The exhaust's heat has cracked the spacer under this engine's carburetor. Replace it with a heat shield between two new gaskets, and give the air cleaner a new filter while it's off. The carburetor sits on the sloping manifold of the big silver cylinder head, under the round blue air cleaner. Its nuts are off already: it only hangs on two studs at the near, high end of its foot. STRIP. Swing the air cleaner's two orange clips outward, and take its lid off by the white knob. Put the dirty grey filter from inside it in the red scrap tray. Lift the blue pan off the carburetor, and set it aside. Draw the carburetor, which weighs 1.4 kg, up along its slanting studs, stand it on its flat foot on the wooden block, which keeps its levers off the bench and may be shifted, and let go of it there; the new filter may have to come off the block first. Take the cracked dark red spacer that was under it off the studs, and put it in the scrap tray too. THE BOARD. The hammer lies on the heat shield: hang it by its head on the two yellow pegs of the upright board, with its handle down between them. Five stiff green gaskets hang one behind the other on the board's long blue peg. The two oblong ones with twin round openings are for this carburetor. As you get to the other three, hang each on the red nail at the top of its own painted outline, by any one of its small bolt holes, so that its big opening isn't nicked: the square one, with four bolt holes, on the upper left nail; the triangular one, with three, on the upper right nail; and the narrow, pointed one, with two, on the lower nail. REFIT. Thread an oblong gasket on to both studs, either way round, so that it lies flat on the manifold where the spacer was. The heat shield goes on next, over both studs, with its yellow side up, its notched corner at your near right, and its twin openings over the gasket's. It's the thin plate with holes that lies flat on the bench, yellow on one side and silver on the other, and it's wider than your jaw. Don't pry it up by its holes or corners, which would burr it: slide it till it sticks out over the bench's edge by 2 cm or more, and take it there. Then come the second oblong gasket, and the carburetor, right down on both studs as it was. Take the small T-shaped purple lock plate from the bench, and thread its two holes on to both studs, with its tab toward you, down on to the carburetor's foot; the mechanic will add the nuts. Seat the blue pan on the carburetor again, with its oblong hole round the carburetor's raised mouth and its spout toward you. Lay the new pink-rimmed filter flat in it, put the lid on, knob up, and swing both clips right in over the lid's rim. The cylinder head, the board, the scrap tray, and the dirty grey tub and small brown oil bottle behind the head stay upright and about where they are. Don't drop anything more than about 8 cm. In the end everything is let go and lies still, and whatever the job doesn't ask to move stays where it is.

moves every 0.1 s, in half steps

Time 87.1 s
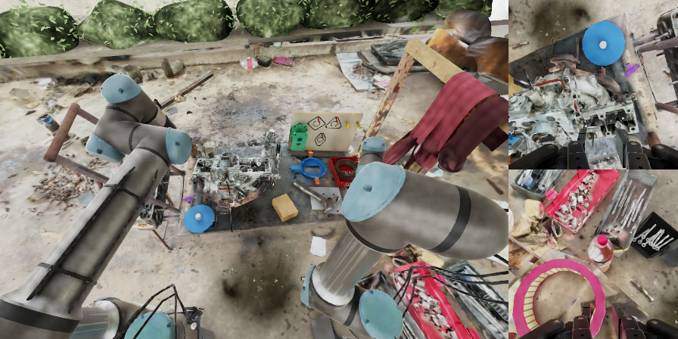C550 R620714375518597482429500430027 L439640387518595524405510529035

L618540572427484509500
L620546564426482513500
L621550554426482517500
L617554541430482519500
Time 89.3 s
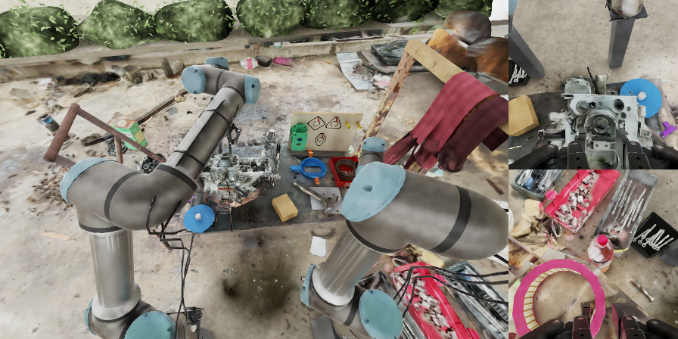C550 R620714375518597482429500430027 L470655399501592460400504505035

L496516496500502498534
L495518493500502498534
L495518491502502498523
L497520492502502500515
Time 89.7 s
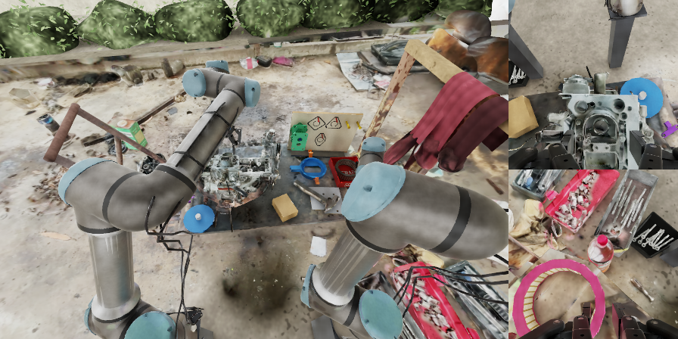C550 R620714375518597482429500430027 L470657398501592460400504506066

L497520492502502500505
L497520492
L499514492
L499512492
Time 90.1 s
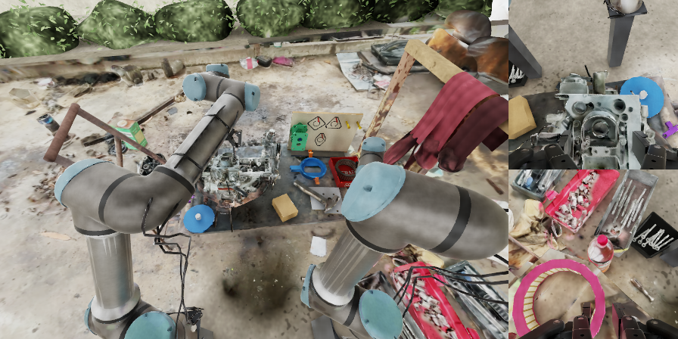C550 R620714375518597482429500430027 L470660397501592461400504506068

L499512492
L499512494
L499512494
L499510494
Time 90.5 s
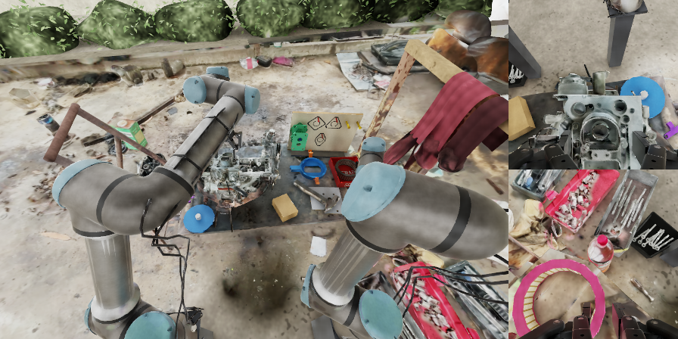C550 R620714375518597482429500430027 L470661396501592461400504507068

L499510494
L499508494
L498508496
L500506496
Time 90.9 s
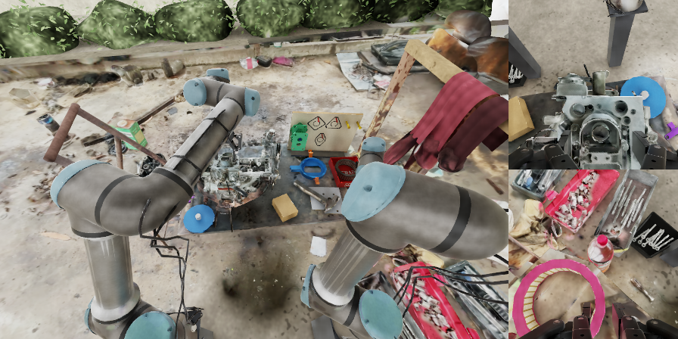C550 R620714375518597482429500430027 L470663396501592461400504507068

L500506496
L500504496
L498504496
L498504496
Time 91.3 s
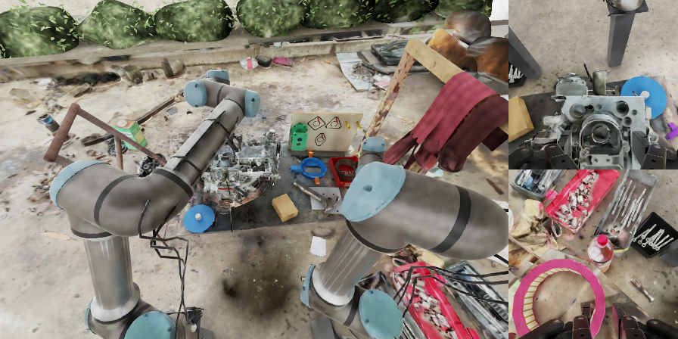C550 R620714375518597482429500430027 L470663396501592461400504507068

L498504496
L498504496
L500504496
L500504496
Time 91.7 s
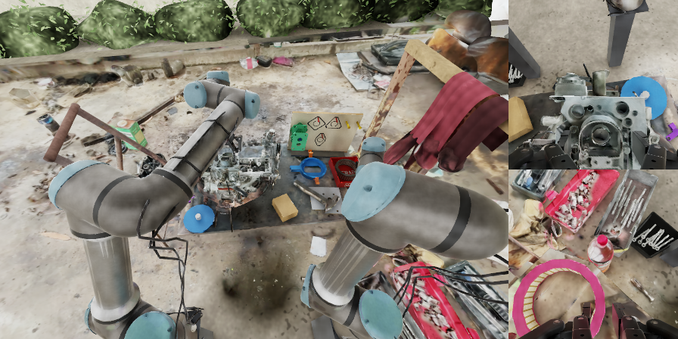C550 R620714375518597482429500430027 L470664395501592461400504507068

L500504498
hold
L500502498
hold
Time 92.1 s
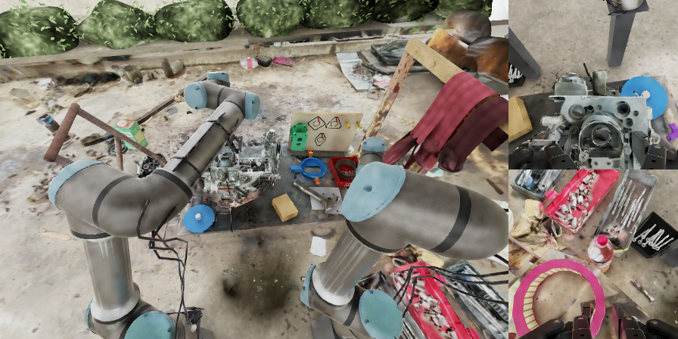C550 R620714375518597482429500430027 L470665395501592461400504507068

hold
L498498498500500500460
L498498500500500500460
L498500500500500500460
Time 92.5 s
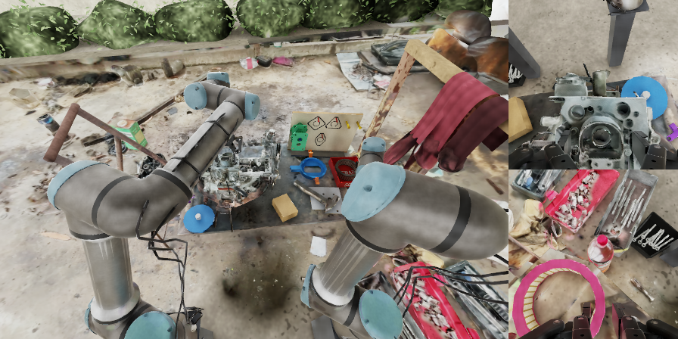C550 R620714375518597482429500430027 L470665395501592461400504507063

hold
L500500500500500500460
L498500500500500500460
L498500500500500500460
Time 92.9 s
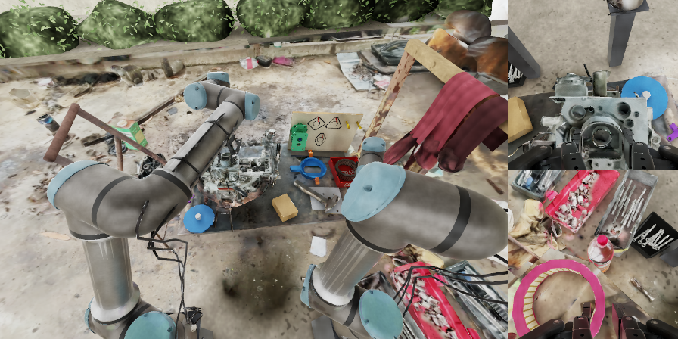C550 R620714375518597482429500430027 L470665395501592461400504507045

L498500500500500500460
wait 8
L500494502
L499488506
L499478510
L500468516
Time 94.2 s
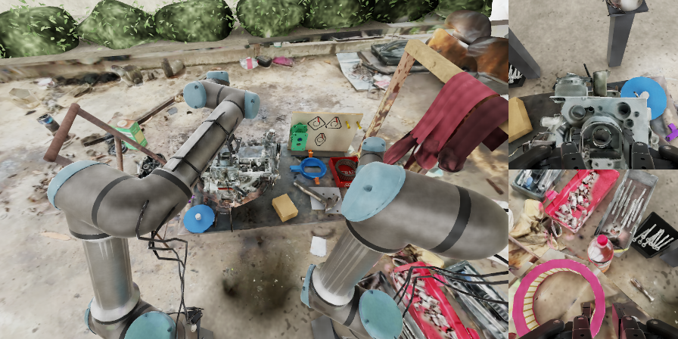C550 R620714375518597482429500430027 L470664395501592461400504507045

L502462518
L502458520
L502458520
L504456520
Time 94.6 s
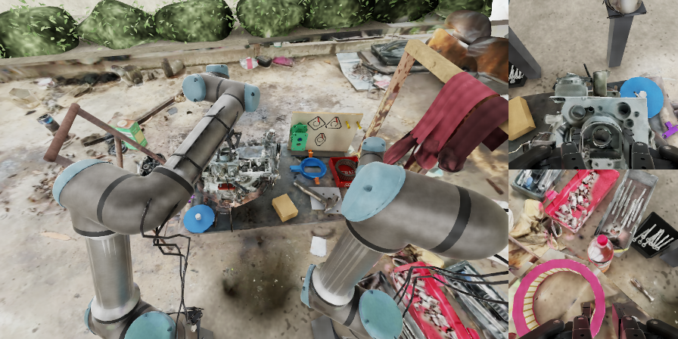C550 R620714375518597482429500430027 L470659397501592461400504507045

L508456521
L510456521
L509466515
L517470514502498500490
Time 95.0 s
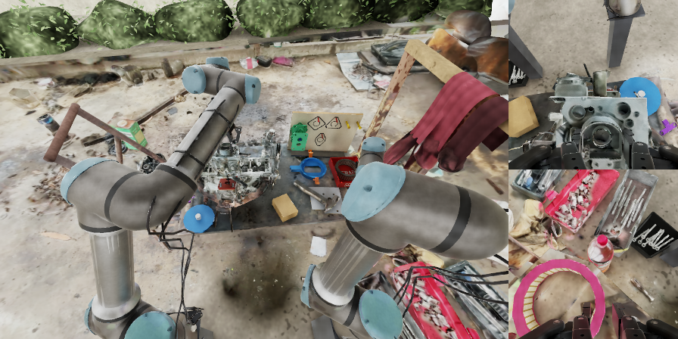C550 R620714375518597482429500430027 L470654399501592461400504507045

L523472512
L531470513502496500490
L529476511
L533478507502496500490
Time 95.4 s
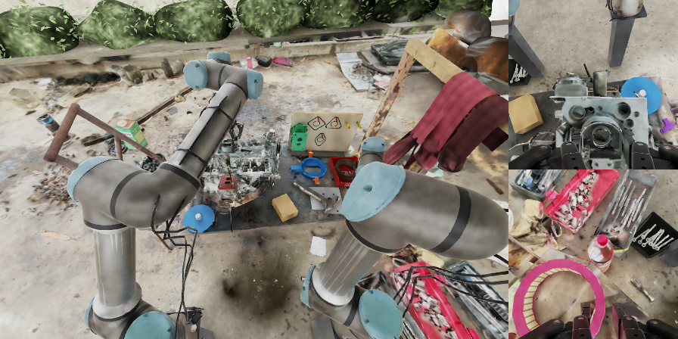C550 R620714375518597482429500430027 L473651401501592461400503506045

L538480504504494500490
L542480502504494500490
L538484502504494500490
L540486500504494500490
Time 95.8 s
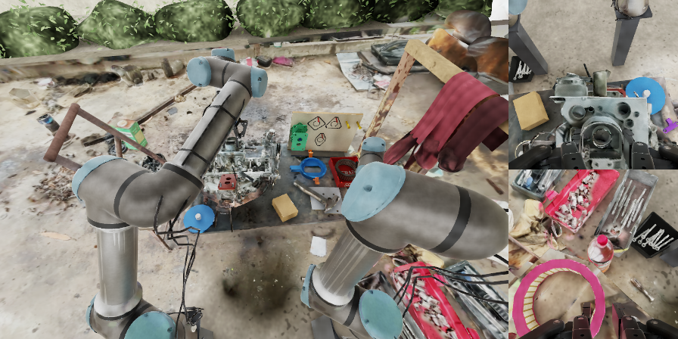C550 R620714375518597482429500430027 L477649401501593463400503503045

L543488496504494500490
L547488494506494501490
L543488494506496501490
L543488490506494501490
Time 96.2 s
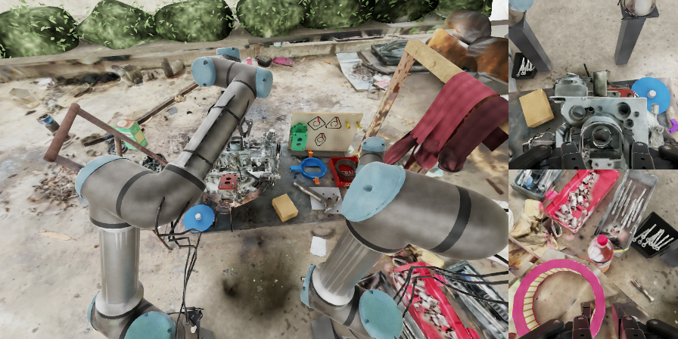C550 R620714375518597482429500430027 L481648400502593464400502501045

L543490488506494501490
L546492484506494501490
L544492486506494501490
L544494484506494501490
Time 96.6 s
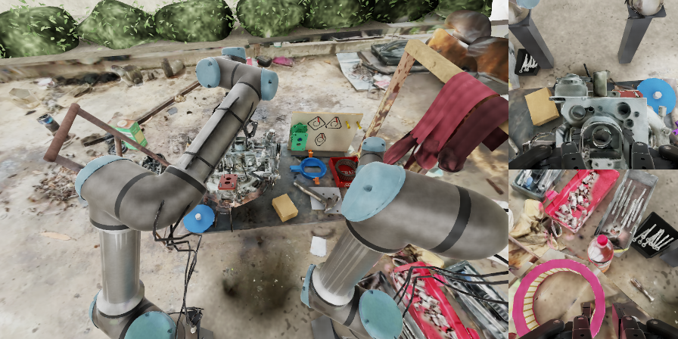C550 R620714375518597482429500430027 L486647399502594466400501499045

L544496482506494501490
L546496480506492501490
L542498482506494501490
L542498482506492501490
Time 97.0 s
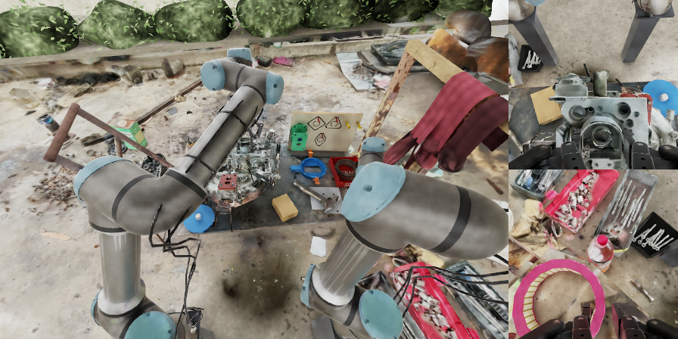C550 R620714375518597482429500430027 L491647397502595468400501496045

L542500480506492501490
L544500478506492501490
L540500480506494501490
L540502480506494501490
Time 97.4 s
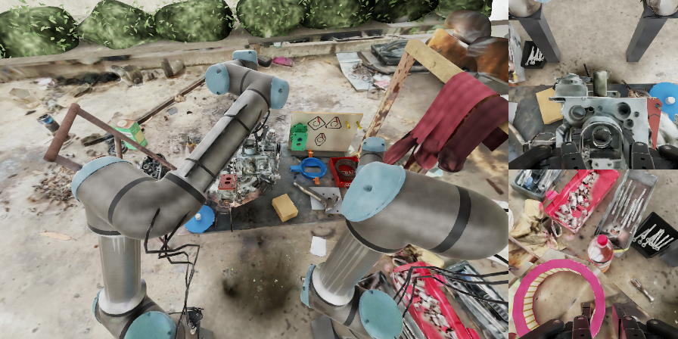C550 R620714375518597482429500430027 L495648394502596470400500493045

L540504478506494501490
L540506478508492501490
L538504480506494501490
L538506478508492501490
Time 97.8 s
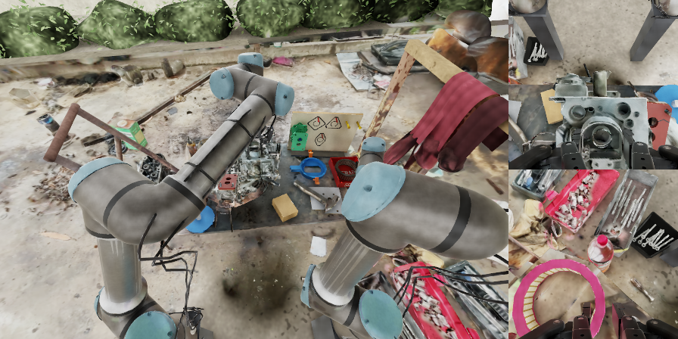C550 R620714375518597482429500430027 L499649392502596473400500490045

L538506478508492501490
L541508476508492501490
L536506477506494501490
L538508478506494501490
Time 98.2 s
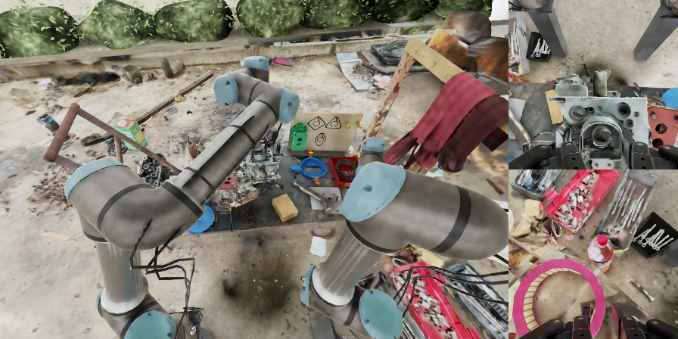C550 R620714375518597482429500430027 L504650389502597476401499487045

L538510478506494501490
L541510476506492501490
L534510479506492501490
L536510477506492501490
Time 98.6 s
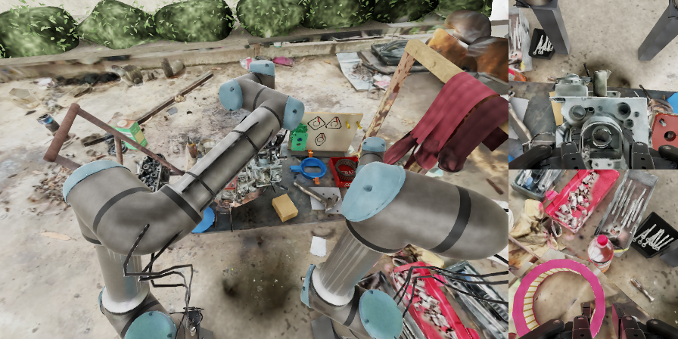C550 R620714375518597482429500430027 L508652386502597478401499484045

L536512477508492501490
L539514476508492501490
L534512479506494501490
L534512479506494501490
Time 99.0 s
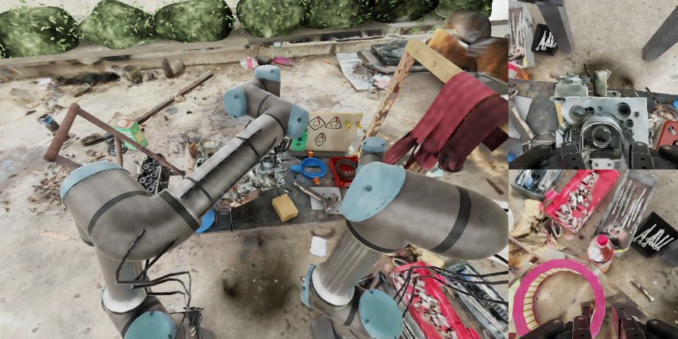C550 R620714375518597482429500430027 L511654384502598480402498481045

L534514479506494501490
L536516477508492501490
L532514479506494499490
L532516479508492499490
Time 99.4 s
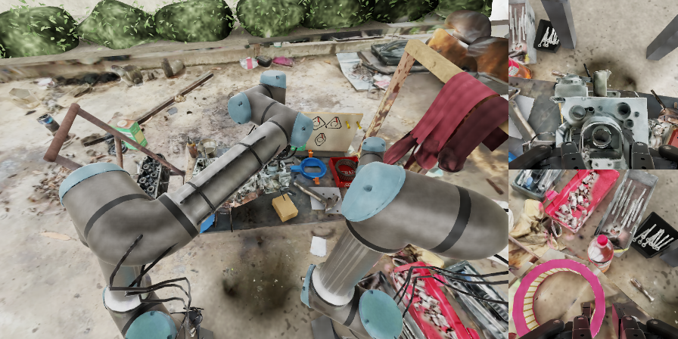C550 R620714375518597482429500430027 L515656381502598483402498478045

L534516479506492499490
L536518477508492501490
L532516481506494501490
L532518481506494501490
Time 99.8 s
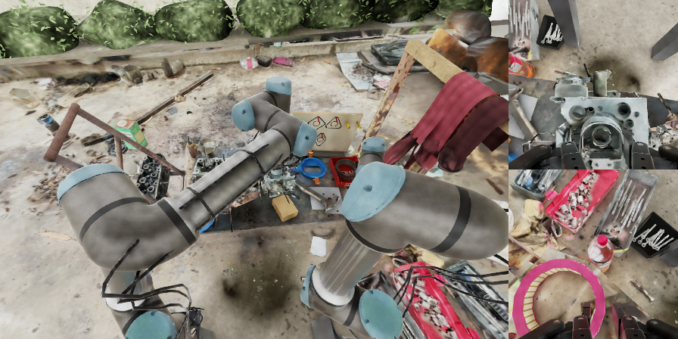C550 R620714375518597482429500430027 L518658379502599485403499476045

L532520481506494501490
L534522479508492501490
L532520483506492501490
L532522483508492501490
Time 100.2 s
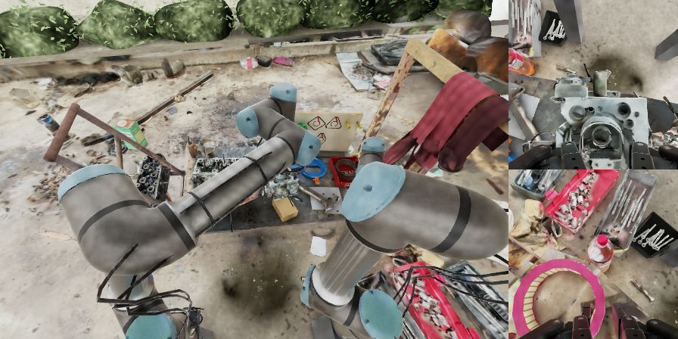C550 R620714375518597482429500430027 L522661377502599488404498472045

L532524483506492501490
L532526483508492501490
L528522485506494501490
L529524487506494501490
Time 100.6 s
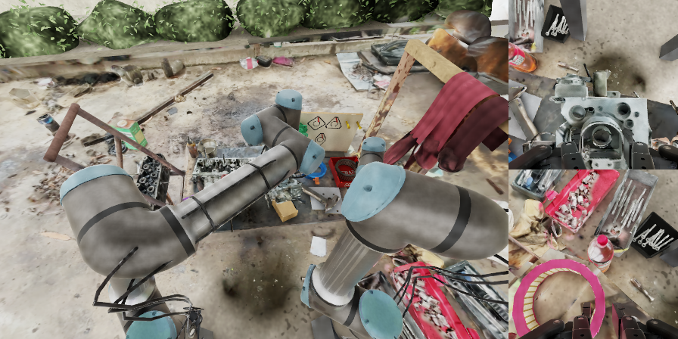C550 R620714375518597482429500430027 L525665375501599490405498469045

L529526487506494501490
L529530487508492501490
L527526489506494501490
L525528490506494501490
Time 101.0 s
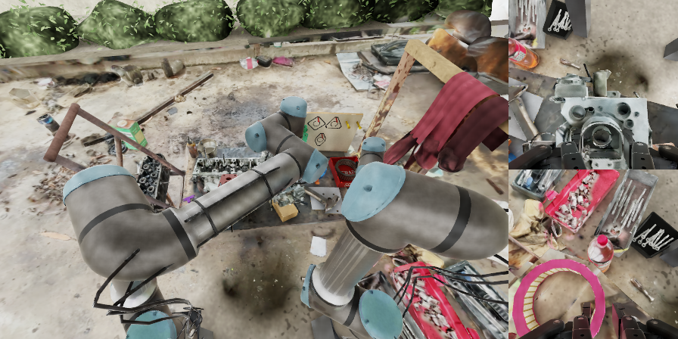C550 R620714375518597482429500430027 L528668373501600492406498467045

L525530492506494499490
L527534493506492499490
L523530494506494501490
L522530496506494501490
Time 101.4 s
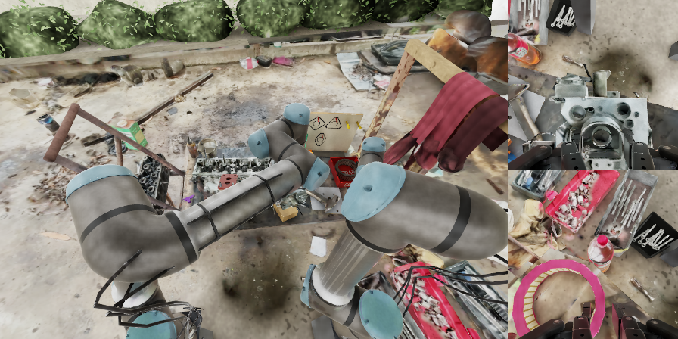C550 R620714375518597482429500430027 L530672372501600495407499464045

L520530498506494501490
L518532500504494500490
L518532502504494500490
L516528502
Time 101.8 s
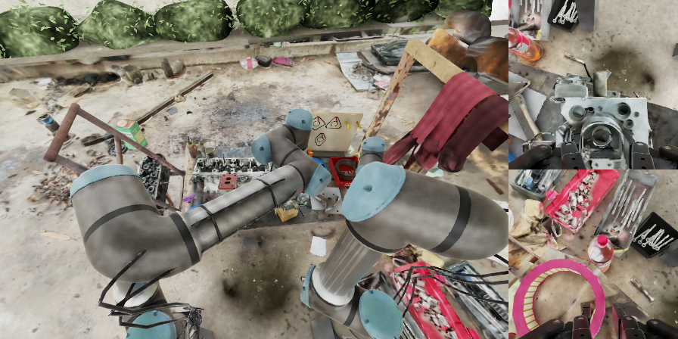C550 R620714375518597482429500430027 L532676372500600496407499462045

L514526503
L512524503504498500490
L512522503
L510520505504498500490
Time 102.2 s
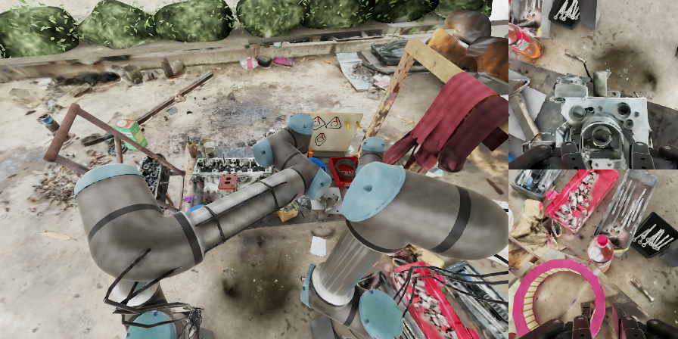C550 R620714375518597482429500430027 L533679372500600498408499461045

L510518505
L510518505
L508516503502496500490
L508514503
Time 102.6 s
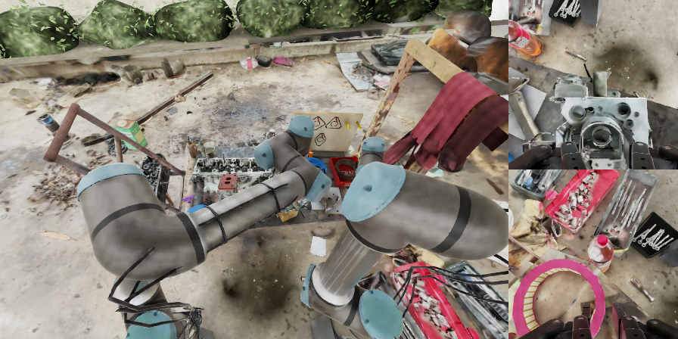C550 R620714375518597482429500430027 L533681373500600499408499460045

L508512503
L508510503
L508510503
L508508503
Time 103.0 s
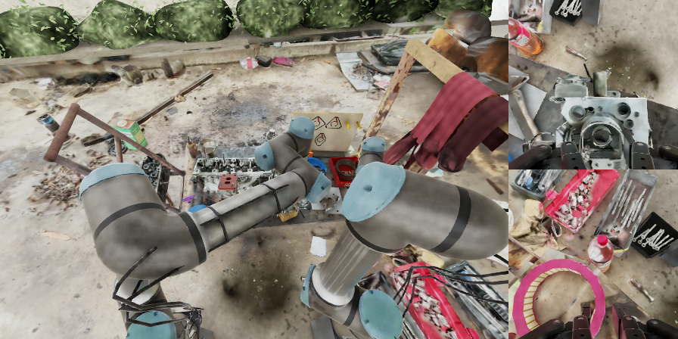C550 R620714375518597482429500430027 L534683373499600499409499459045

L506508503
L506508503
L506508503502498498490
L506508505
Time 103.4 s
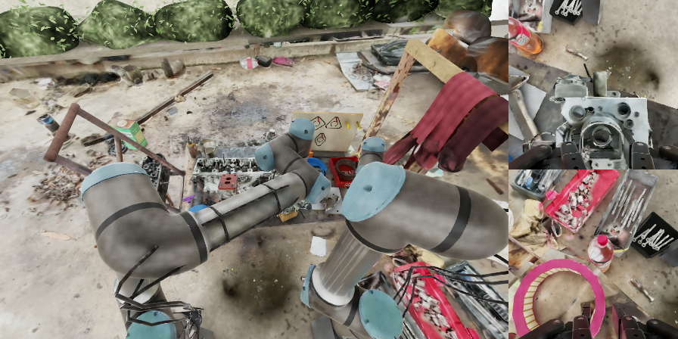C550 R620714375518597482429500430027 L534684374499600499409499459045

L506508505
L506508505
L506508503
L506508503
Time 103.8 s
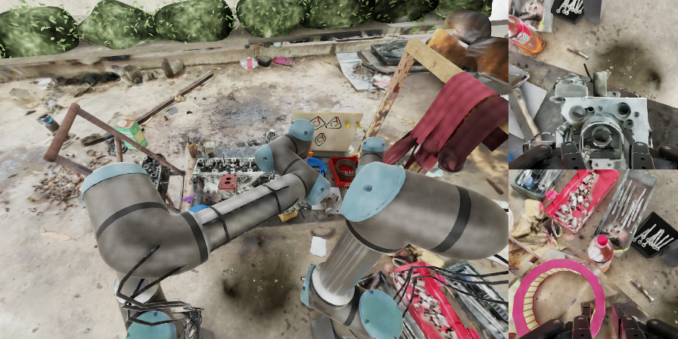C550 R620714375518597482429500430027 L534685374500600500409500458045

L506506503
L506504503
L506502503
L504502502
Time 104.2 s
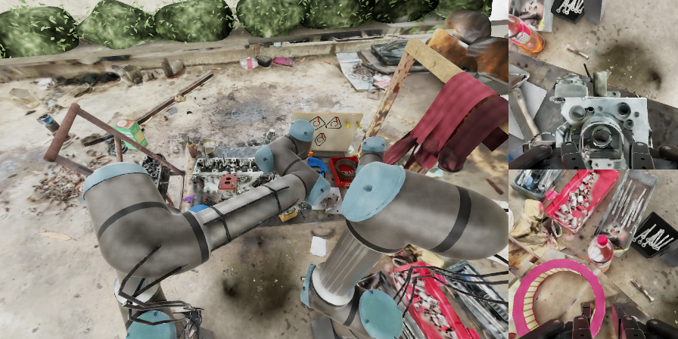C550 R620714375518597482429500430027 L534685374500600500409500458045

L504500502
hold
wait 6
L500512498
L500524498
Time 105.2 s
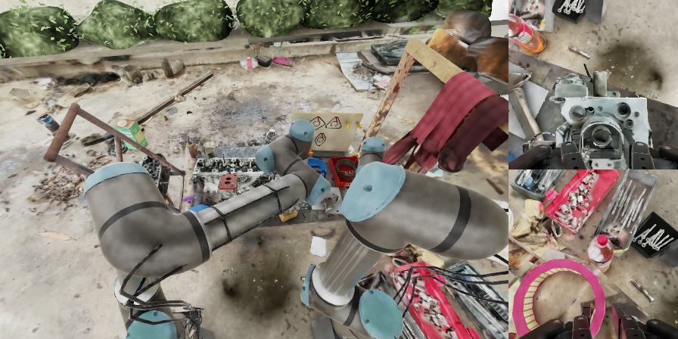C550 R620714375518597482429500430027 L535685374500600500409500458045

L500524498
L498536498
L498538498
L498540500
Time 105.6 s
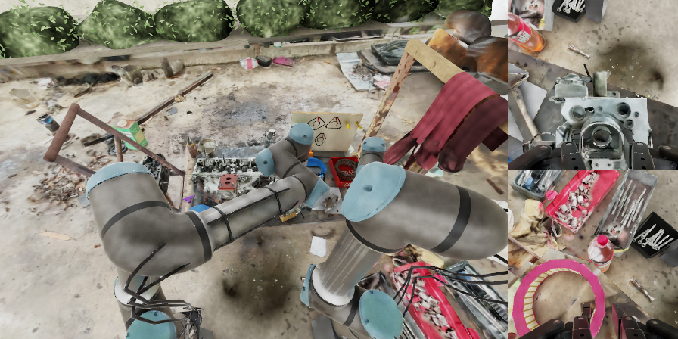C550 R620714375518597482429500430027 L535688374500600500409500458045

L498540500
L500540500
L498532500
L498526500
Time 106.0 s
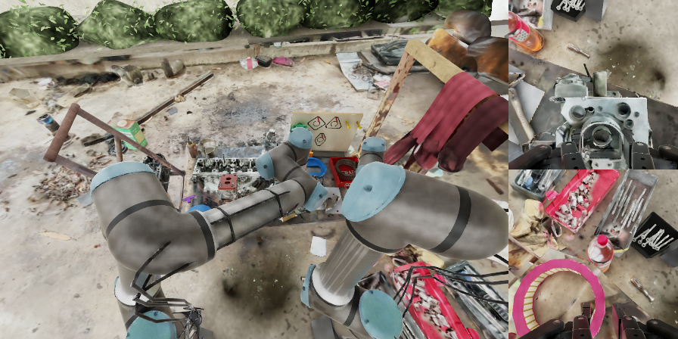C550 R620714375518597482429500430027 L535693374500600500409500458045

L498518498
L498512498
L498508498500500502522
L498504500500500502522
